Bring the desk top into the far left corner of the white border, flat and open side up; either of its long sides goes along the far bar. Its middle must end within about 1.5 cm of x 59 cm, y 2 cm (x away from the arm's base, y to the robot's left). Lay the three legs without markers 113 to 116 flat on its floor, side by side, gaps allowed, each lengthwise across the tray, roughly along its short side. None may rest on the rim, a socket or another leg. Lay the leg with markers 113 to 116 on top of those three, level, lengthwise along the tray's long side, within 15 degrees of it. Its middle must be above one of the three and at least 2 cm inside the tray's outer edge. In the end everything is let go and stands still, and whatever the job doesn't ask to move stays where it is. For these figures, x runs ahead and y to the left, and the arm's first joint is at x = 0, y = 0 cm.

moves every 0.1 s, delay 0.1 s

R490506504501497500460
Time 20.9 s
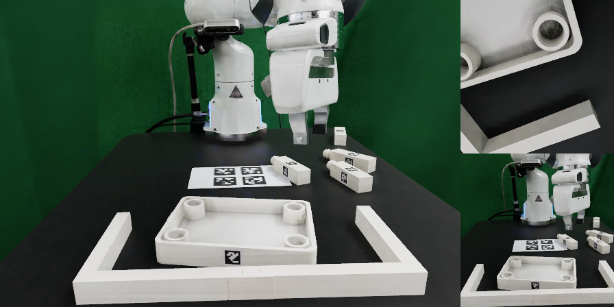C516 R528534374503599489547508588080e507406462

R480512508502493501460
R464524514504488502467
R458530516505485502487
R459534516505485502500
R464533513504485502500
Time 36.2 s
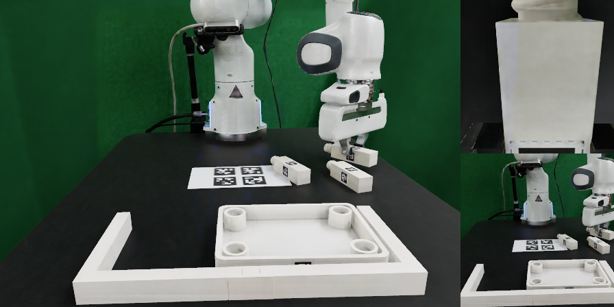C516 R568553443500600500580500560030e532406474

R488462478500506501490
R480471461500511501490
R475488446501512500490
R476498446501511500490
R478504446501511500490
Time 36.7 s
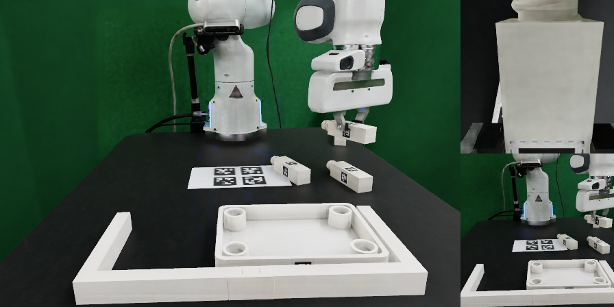C516 R558544424500600501589500546030e521401478

R478504445500511500490
R477502445501511500490
R476503446501511500490
R477503445501511500490
R477503444500512500490
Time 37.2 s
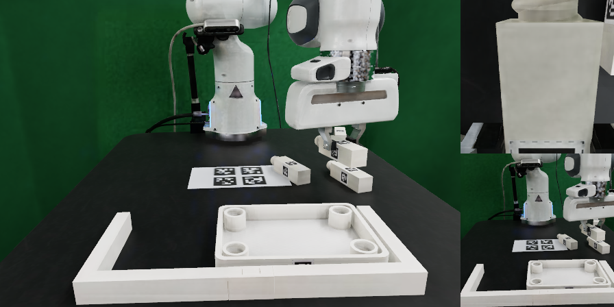C516 R543546392500600500597500523030e520408463

R478503445501512500490
R478503445501511500490
R479503449501510500490
R481502452500510500490
R488501466500507500490
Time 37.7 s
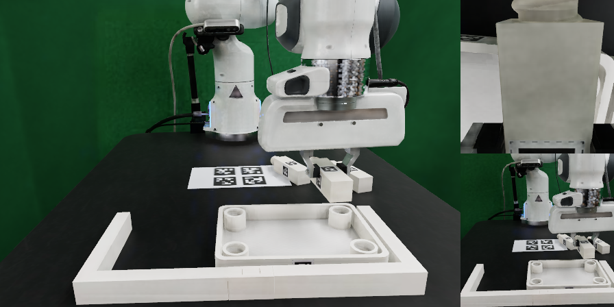C516 R533547368500600500600500504030e520416453

R492501477501505500490
R497500491
R499499496
hold
hold
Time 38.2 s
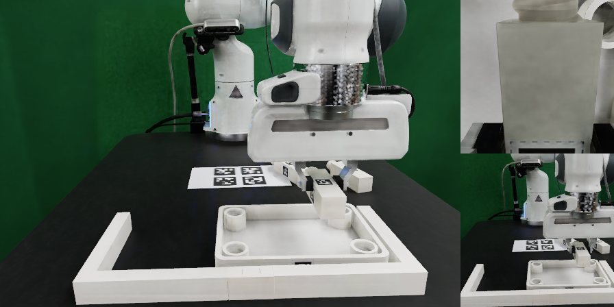C516 R531548362500600501600500500030e520421448

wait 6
R501506495
R501512489
R501521487
R500522491
R500514496499501500490
R501511498
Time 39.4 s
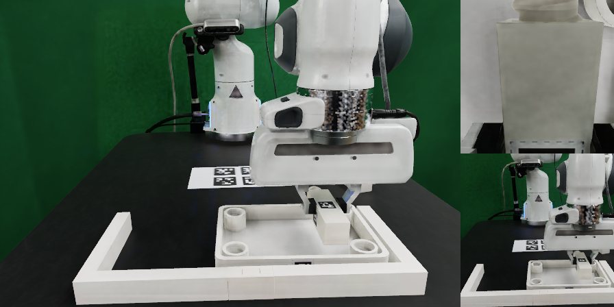C516 R531556358500600501600500500030e521426444

R502511499
R502511499
R502509499
R502506499
R503508500
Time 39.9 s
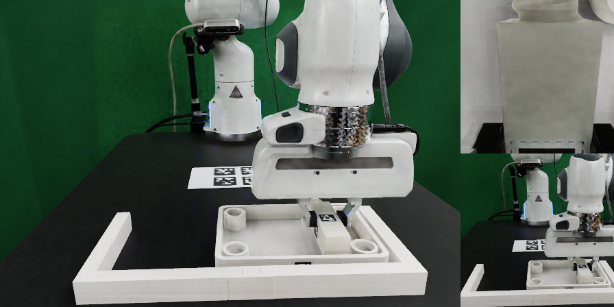C516 R531559358500600501600500499030e522429442

R503509499
R503509499
R502508499
R502505499
R501502499
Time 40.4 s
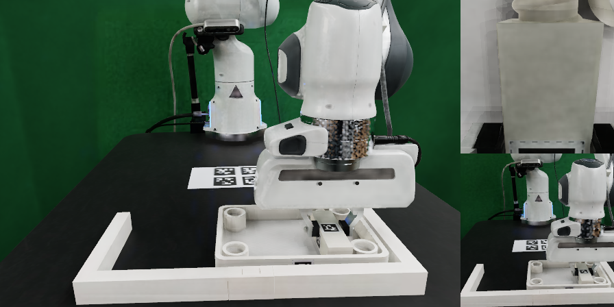C516 R532563358500600501600500499030e522431440

hold
hold
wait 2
R500501500500500500514
R500501500500500500505
hold
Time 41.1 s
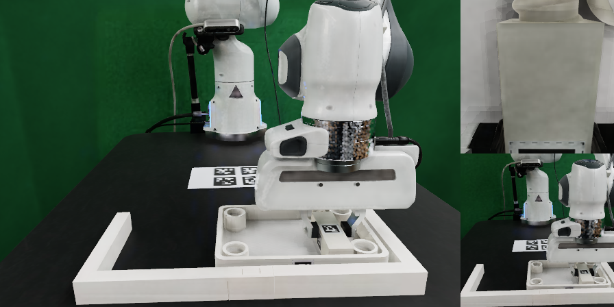C516 R532563358500600501600500499037e522431440

hold
hold
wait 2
R500489500
R500478500
R501464506
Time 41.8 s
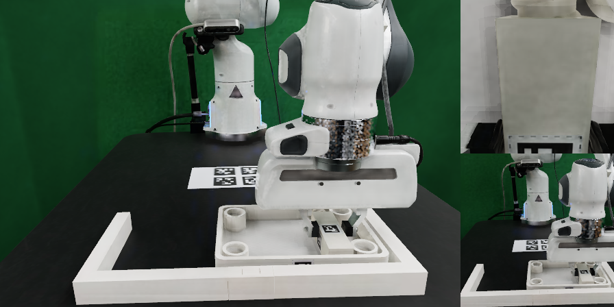C516 R533559357500600500600500499034e522428443

R502461512501499500500
R512472533500496500516
R520484549500493501516
R524497560499493501507
R523501557499494500500
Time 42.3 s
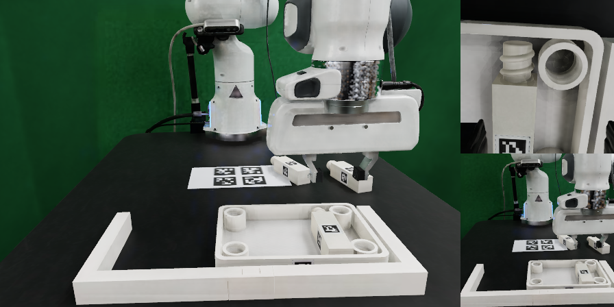C516 R540547375500600501600500508049e522415454

R521503556500493500500
R522502557500493500500
R523503556499494500500
R522506556499494500500
R519511551499494500500
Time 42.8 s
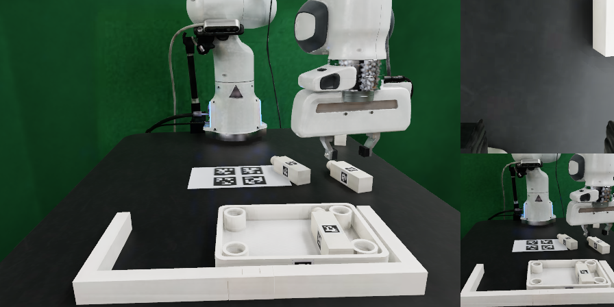C516 R554550407500600502598500522049e525408466

R518512546499495500500
R512511531499496500500
R508509521
R502505507
R500502502
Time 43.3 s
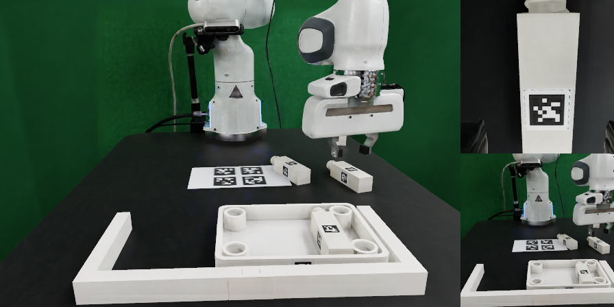C516 R559555420500600501596500526049e529408468

hold
hold
R500507500
R500513500
R500513500
R501511499
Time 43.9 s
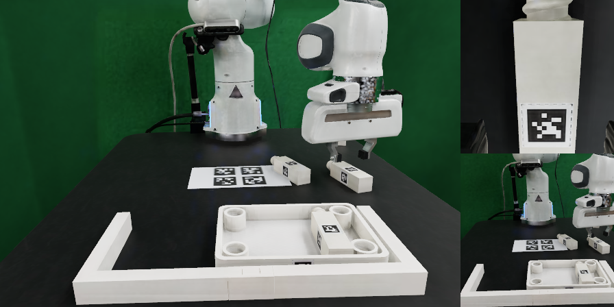C516 R558558420499600500596501526049e531410466

R501508499
R501509500
R501509500
R501507500
R500508500
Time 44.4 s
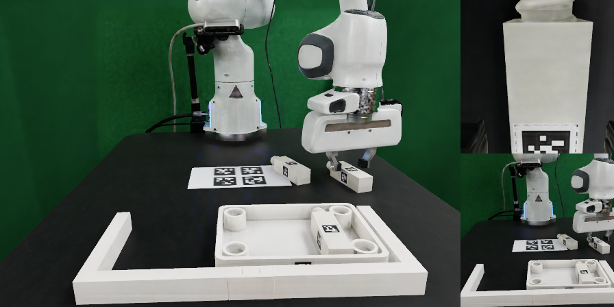C516 R559562420499600500596500526049e533413463

R500508500
R500505500500499499470
R501502499500499499470
R500500499501500500484
R500500500501500500491
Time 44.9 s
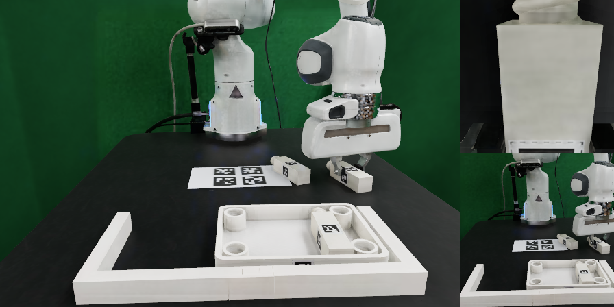C516 R558564419500600501596500527029e533414461

R501500500500500500491
R500500501500500500491
hold
hold
hold
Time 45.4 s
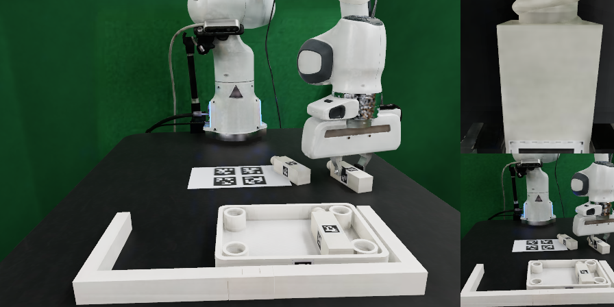C516 R559564420500600501596500527029e532413463

hold
R500488500
R500476500
R498460498
R496454497500501500490
R483463478500504500490
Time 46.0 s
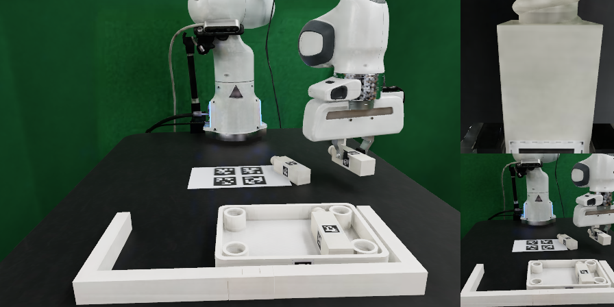C516 R558550418500600501596500526030e528408468

R471474461500506500490
R462492448500507501490
R464501448500507501490
R468507449500506500490
R466506448500506500490
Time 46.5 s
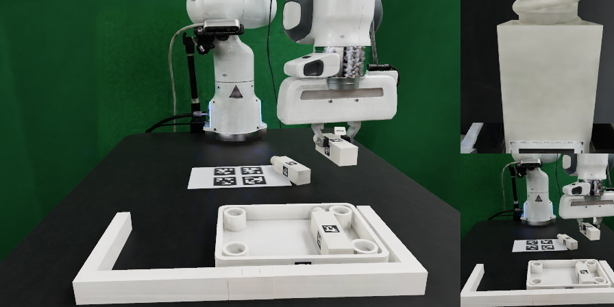C516 R541545395500600500599500514029e520406466

R464504447501507500490
R466504448501507500490
R469505451500506499490
R469505455500505500490
R478503468500504500490
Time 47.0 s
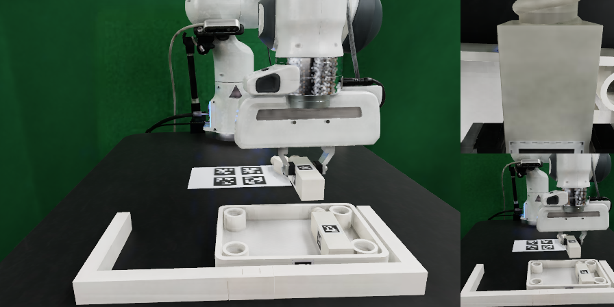C516 R523547369500600500600500502029e517414454

R486502477
R496501490
R498501497
R500500500
hold
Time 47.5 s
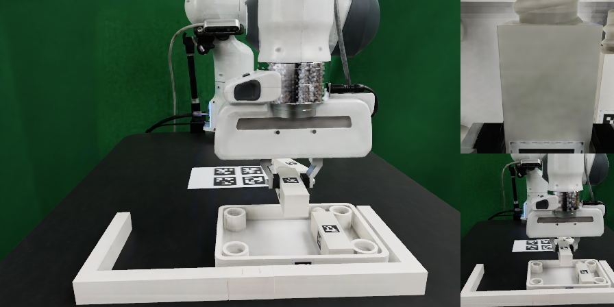C516 R520547364500600501600500500029e516419448

R500506492
R499512484
R499521483
R499522490
R500516495
R501511497
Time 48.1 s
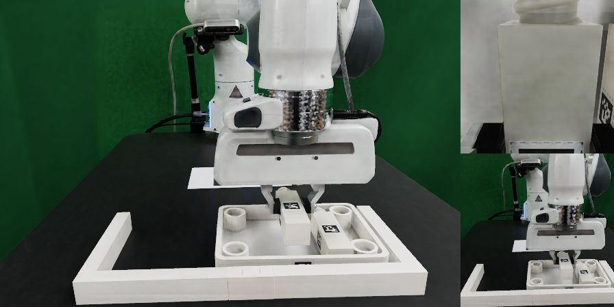C516 R519556359500600501600500500030e517425443

R500510498
R500511499
R500510498
R500506498
R501505498
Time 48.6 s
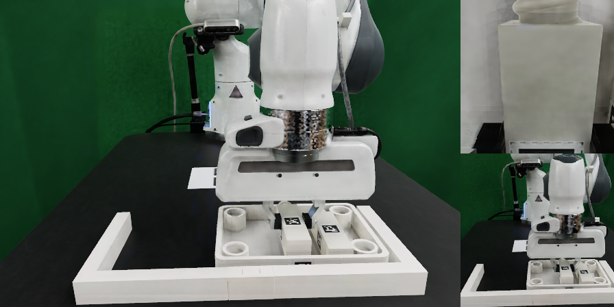C516 R520560359500600501600500500030e517428441

R502506499
R503508499
R502506499
R501503498
R500500499
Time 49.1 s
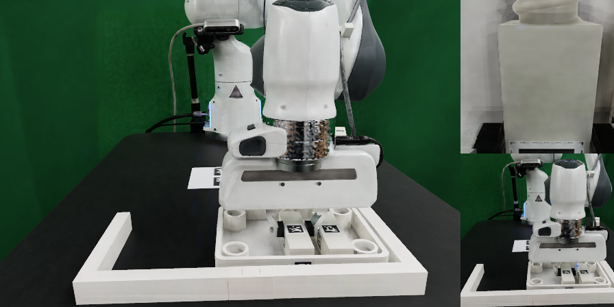C516 R521563358500600501600500500030e518430440

hold
hold
R500501500500501500514
R500501500500501500505
hold
hold
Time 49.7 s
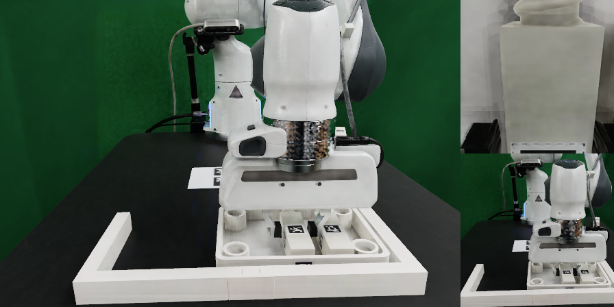C516 R521563358500600501600500499034e518429440

hold
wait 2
R500488499
R500476499
R502462508
R504458518
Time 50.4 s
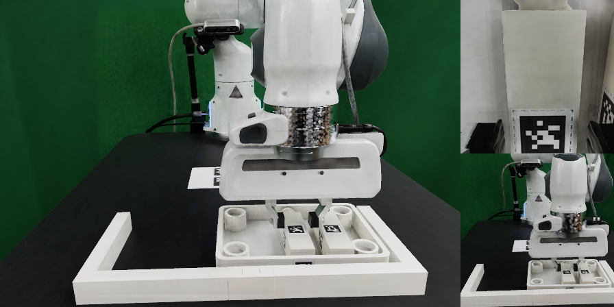C516 R521554358501600500600499499034e518425444

R514472540501502501516
R520486556501503501516
R523498564500503501507
R522499561499503501500
R521499560499503501500
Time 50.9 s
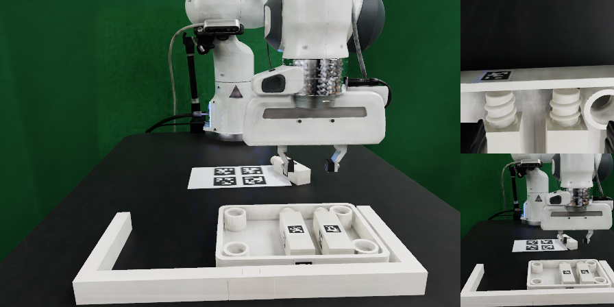C516 R532547384501600502600500495049e519411459

R521499561499503501500
R521499562499503500500
R521499561500503500500
R522500560500503500500
R523500560500503500500
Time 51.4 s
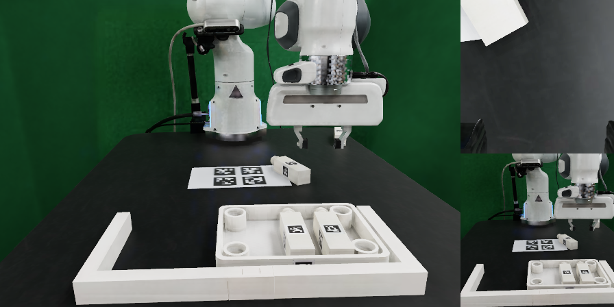C516 R544547415500600502599500489049e521403473

R523500560
R522500561499503500500
R522500561499504500500
R522500561
R522499560500503500500
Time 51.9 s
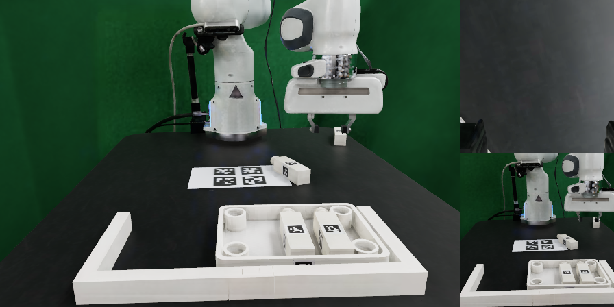C516 R557548450500600501599500484049e523399486

R523500560500503500500
R523500561500503500500
R523501560500503500500
R523502560500503500500
R523505560500503500500
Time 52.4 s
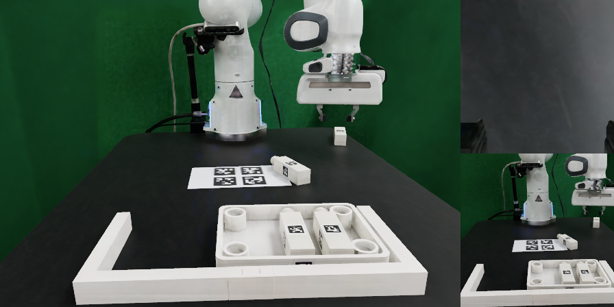C516 R570548481500600501598500478049e529399496

R520511555500503500500
R519515550500503500500
R514514534
R510510523500502500500
R503504508
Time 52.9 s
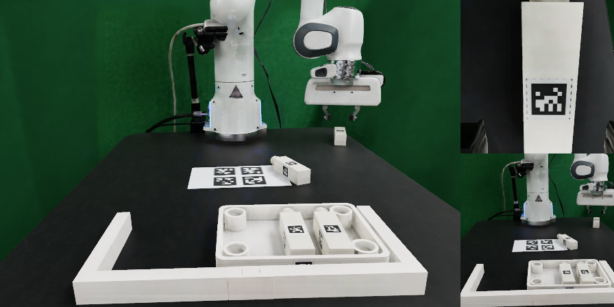C516 R577554501501600501597500475049e538401503

R500501503
hold
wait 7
R501508499
R501514499
R502514499
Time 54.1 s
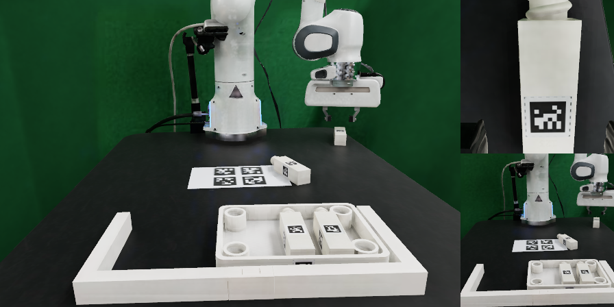C516 R577557501500600501597500474049e542404503

R502511499
R502508500
R501510500
R501510500
R501508500
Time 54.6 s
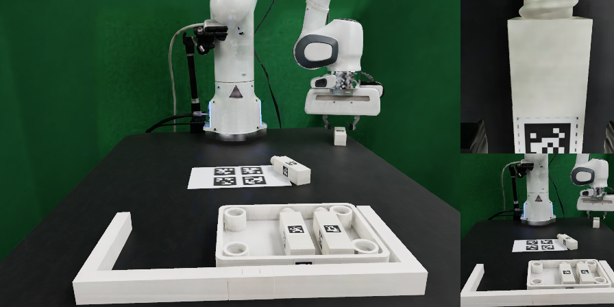C516 R577561501500600501597500474049e549408502

R501508500
R501509500
R501506500500500500470
R501503500500500500470
R501500501500500500484
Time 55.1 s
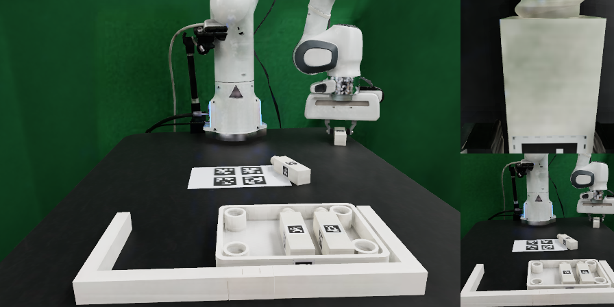C516 R577564501501600501597500474029e552410502

R501500501500500500491
R501500501500500500491
R501500500500500500491
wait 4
R500489500
R500477500
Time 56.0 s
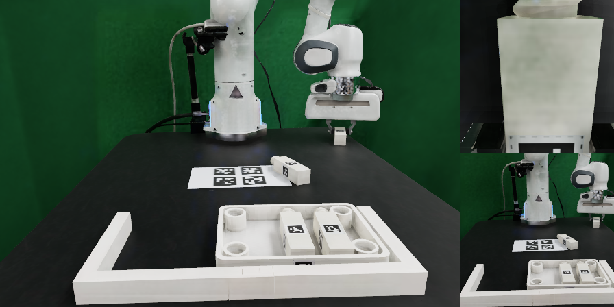C516 R578563501501600500597500474030e547408502

R498462499
R496457497
R487462479500498501490
R479470461500497501490
R474486444500498500490
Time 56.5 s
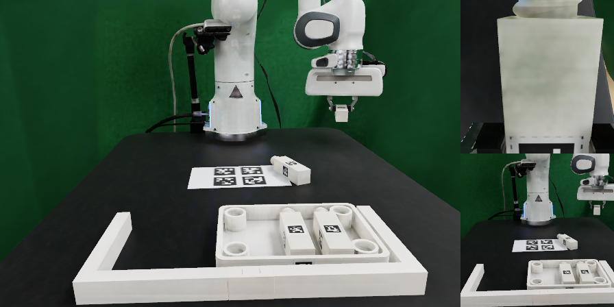C516 R572543490500600501597500476030e523397500

R476495442500497500490
R475503446500496500490
R472503447
R470502447499497500490
R470502447499496500490
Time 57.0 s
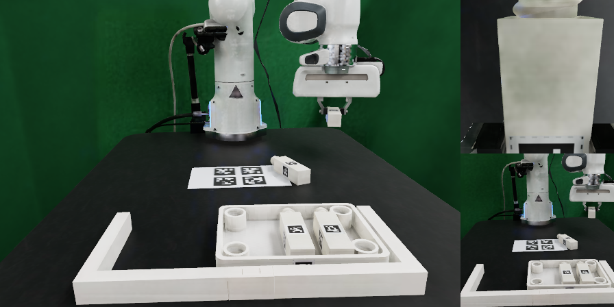C516 R560543464500600501598500481030e515396492

R472502445500497500490
R473503445500497500490
R475503446500497500490
R474503445500497501490
R473503445500497501490
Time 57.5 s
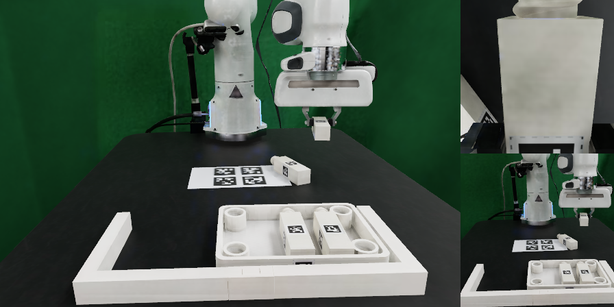C516 R544544433500600501599500487030e519398485

R473503445500497500490
R473503446
R474503446500497500490
R475503445500496500490
R474504446
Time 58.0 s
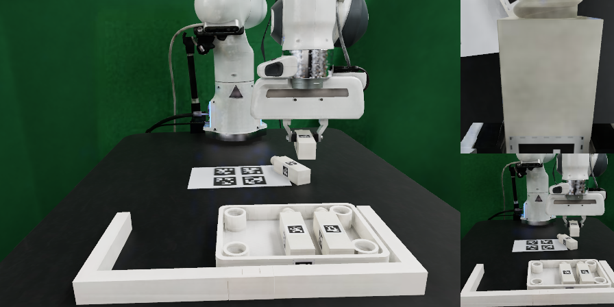C516 R531545407501600500600499492030e525404475

R473504445501498501490
R474503445501497501490
R474503445501497500490
R473504445500497500490
R474504449
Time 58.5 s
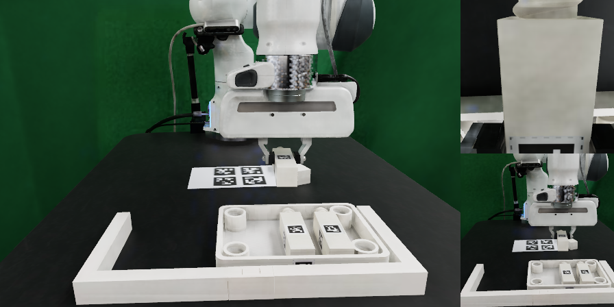C516 R516546376500600500600500497030e527413459

R478504454500498500490
R485503467
R488502476501499500490
R495502490
R498502497
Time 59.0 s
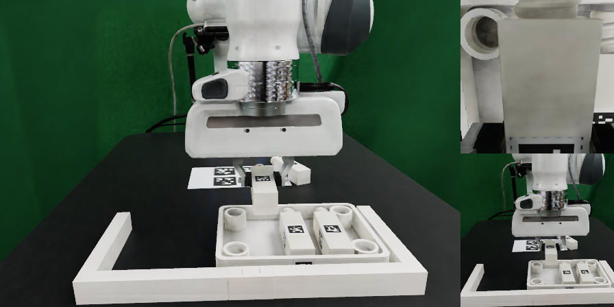C516 R510547363501600501600499499030e525420451

R499501501
R498501500
R497500500
R498500500
R498500500
hold
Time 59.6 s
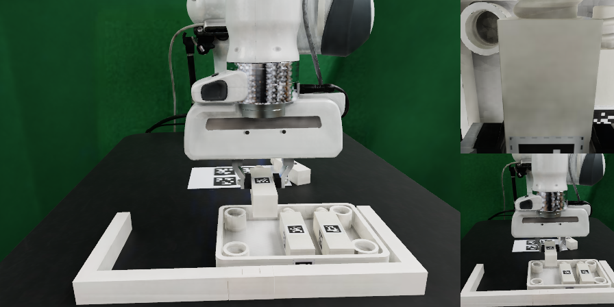C516 R510547363500600501600500499030e525421450

hold
R499506493
R499512485
R500520483
R501522488
